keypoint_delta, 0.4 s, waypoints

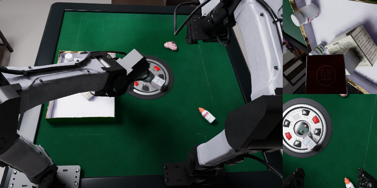R 200 426 464, -9 90 43, 98 1 18, 58. L -95 569 413, -36 69 63, -8 65 -76, 24. Camera 704, 6 85 52, 100 -7 0

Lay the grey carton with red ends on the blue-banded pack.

R500500500 L465487525465480498502510492
